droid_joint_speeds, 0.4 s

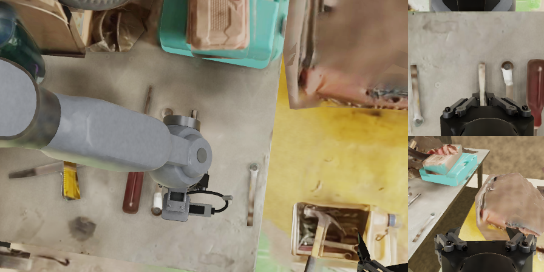R joints -116 73 71 135 23 -33 -37, 303 -332 148, 79 20 -58, 25 -97 0, 90. L joints 134 83 -66 -102 -3 -4 36, 362 27 16, 0 0 -100, 1 100 0, 12. Camera 175 -32 1165, 25 3 -97, 11 -99 0

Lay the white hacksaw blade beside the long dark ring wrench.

[0.00, 0.00, 0.00, 0.00, 0.00, 0.00, 0.00, 0.00, 0.04, -0.05, -0.05, 0.00, 0.04, 0.00, 0.06, 1.00]
